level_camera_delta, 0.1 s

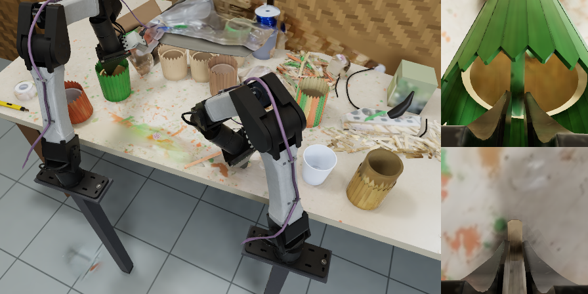R 68 833 597, 61 78 15, 24 -1 -97, 10. L -369 750 915, 9 99 8, 34 5 -94, 10. Camera 852, 0 79 62, 100 0 0

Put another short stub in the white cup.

R497462508512498510490 L500512497496501501515
